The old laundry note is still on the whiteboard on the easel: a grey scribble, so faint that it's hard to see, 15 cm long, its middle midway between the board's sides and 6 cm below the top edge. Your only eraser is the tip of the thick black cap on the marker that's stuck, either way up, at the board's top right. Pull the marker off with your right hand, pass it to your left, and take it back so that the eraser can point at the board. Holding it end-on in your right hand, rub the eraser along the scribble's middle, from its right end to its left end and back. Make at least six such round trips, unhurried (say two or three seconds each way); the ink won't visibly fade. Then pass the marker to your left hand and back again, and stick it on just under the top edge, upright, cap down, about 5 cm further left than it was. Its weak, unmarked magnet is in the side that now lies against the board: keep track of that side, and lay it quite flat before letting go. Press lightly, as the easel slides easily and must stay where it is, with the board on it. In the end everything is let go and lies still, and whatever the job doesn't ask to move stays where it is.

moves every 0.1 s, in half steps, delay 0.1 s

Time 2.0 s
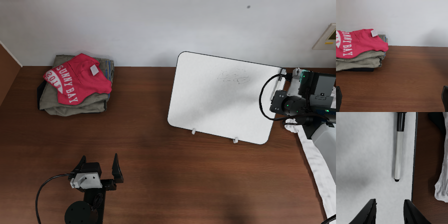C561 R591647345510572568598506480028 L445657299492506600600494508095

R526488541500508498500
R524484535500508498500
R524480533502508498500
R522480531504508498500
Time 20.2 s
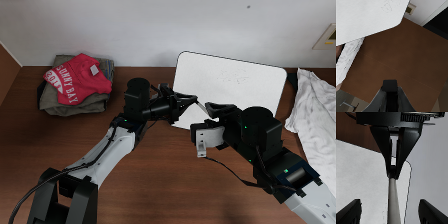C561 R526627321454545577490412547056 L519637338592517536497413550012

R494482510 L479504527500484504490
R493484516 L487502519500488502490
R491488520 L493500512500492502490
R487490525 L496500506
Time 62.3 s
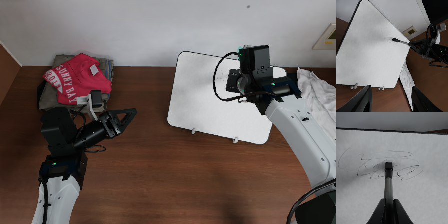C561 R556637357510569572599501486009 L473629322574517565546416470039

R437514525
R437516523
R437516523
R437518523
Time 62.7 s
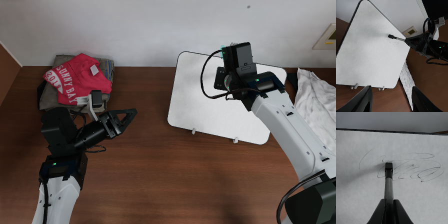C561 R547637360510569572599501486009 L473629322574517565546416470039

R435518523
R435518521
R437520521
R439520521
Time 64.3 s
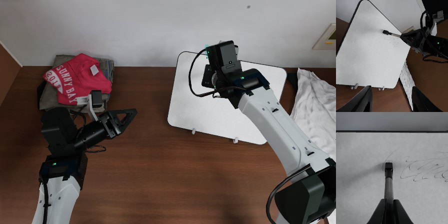C561 R542637360508568573599506484009 L473629322574517565546416470039

R553508487
R552508490
R553508487
R553510487
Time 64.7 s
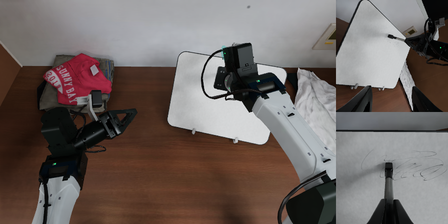C561 R551637358508569572599505484009 L473629322574517565546416470039

R553510487
R551510488
R551510488
R551510488
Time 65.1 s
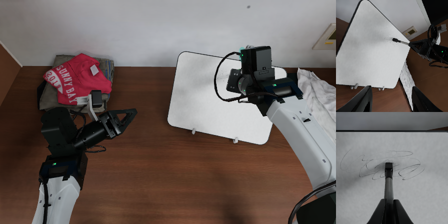C561 R560637356508569572599505484009 L473629322574517565546416470039

R549510488
R549510488
R532510492
R528510495
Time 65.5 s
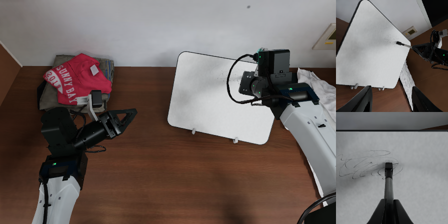C561 R569637354509569572598505483009 L473629322574517565546416470039

R526510495
R526508493
R524508495
R518508495
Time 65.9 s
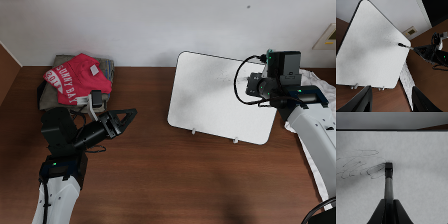C561 R573638353508569572599505484009 L473629322574517565546416470039

R512500493500498498500
R508490492502498498500
R506490492
R502492492
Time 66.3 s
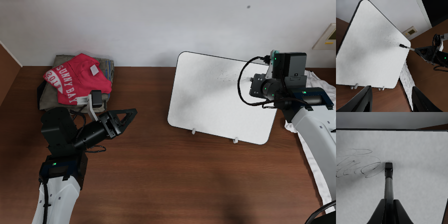C561 R574637352509568573599504484009 L473629322574517565546416470039

R502500492
R502504494
R500504498
hold
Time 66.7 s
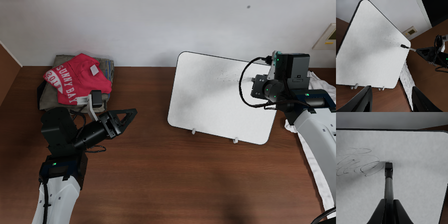C561 R575636351509568573599504485009 L473629322574517565546416470039

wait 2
R495502512500500498500
R489502525500502496500
R487504527
R489504531
R483506527498502496500
R477506525
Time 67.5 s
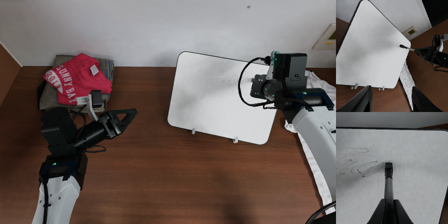C561 R575638353510569572599503484009 L473629322574517565546416470039

R463506524
R451510524496502498500
R441510527
R439510527
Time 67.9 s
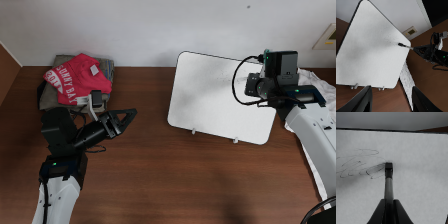C561 R569637354510569572599501485009 L473629322574517565546416470039

R439512525
R439512525
R439512525
R439512525
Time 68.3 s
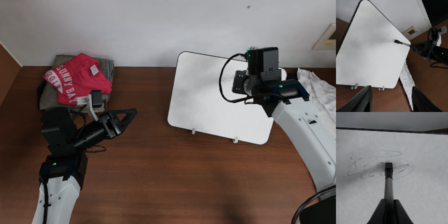C561 R560637356510569572599501486009 L473629322574517565546416470039

R439514525
R439514523
R439516523
R437516523
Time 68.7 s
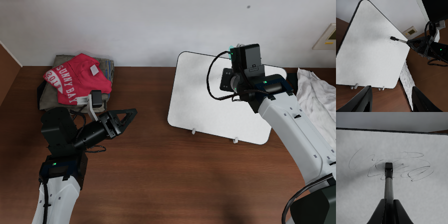C561 R551637359510569572599501486009 L473629322574517565546416470039

R437516523
R437516523
R437516523
R437518523
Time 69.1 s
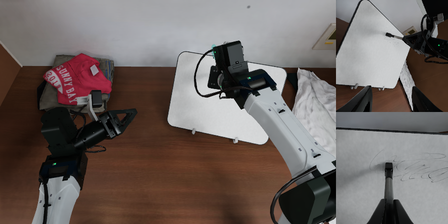C561 R543637361510569572599500486009 L473629322574517565546416470039

R439518521
R441520519
R453520516
R463520516
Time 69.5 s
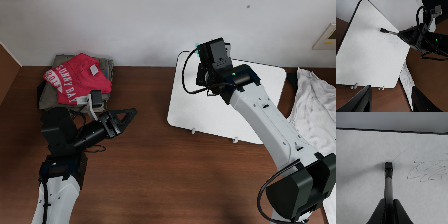C561 R535637363510569572599501486009 L473629322574517565546416470039

R483512511500504502500
R494506506500504504500
R504504502
R510502500500504506500
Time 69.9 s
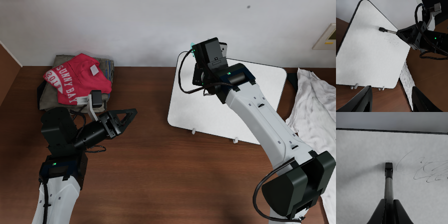C561 R534637363510569572599501485009 L473629322574517565546416470039

R522504495
R536504490
R549504488 L502500500504500502510
R557504487 L502500500506500504510
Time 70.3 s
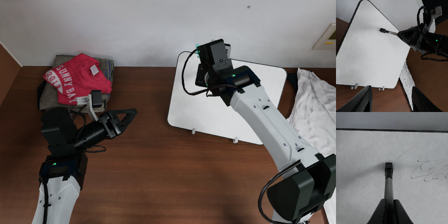C561 R537638362508569572599505485009 L473629322574517565546416470045

R557506487 L506500502517504511505
R557508487 L510504504525506517500
R555508487 L514506505533508522500
R555508487498498494500 L520514507535510526500
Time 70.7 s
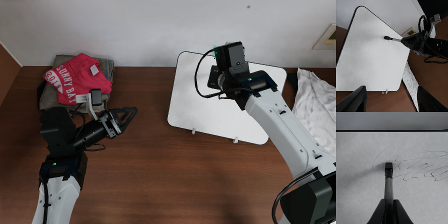C561 R546637359508569572599506484009 L473627323574513565550424459049

R555508487498498494500 L526520509537512528500
R555508487 L529520511541510530500
R553510487 L533522512541510530500
R553510487 L535522514542510532500
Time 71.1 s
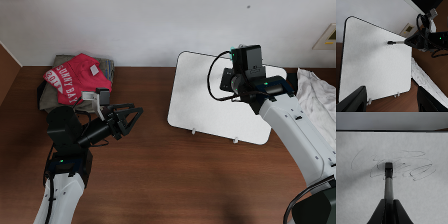C561 R555637357508568573599505484009 L478627325577509563556443440049

R553510487 L537522518542510532500
R553510487 L539520518544508532500
R553510487 L539518520544508532500
R551510488 L539518520544508532500
